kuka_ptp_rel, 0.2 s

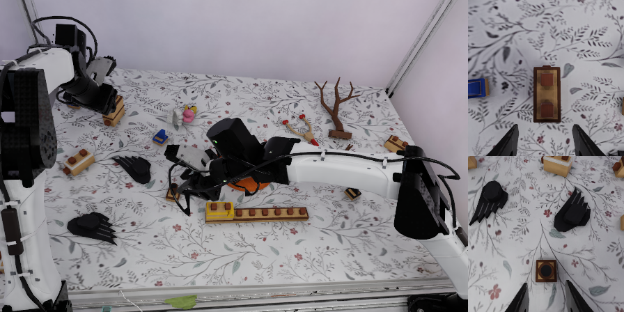R joints 62 146 122 -22 -12 -12, 301 184 65, 18 70 -70, 97 -24 1, 39. L joints 3 126 100 -38 11 21, 530 392 84, 46 -18 -87, -36 -93 1, 55. Camera -122 206 699, 62 -18 -77, -10 -98 15

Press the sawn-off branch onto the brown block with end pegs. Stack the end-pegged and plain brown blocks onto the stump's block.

R: PTP_REL {A1 0.35, A2 4.33, A3 5.61, A4 -1.35, A5 0.36, A6 0.26}
R: GRIP(37.8)
L: PTP_REL {A1 -0.21, A2 2.80, A3 0.90, A4 1.68, A5 -0.15, A6 -0.17}
L: GRIP(53.2)
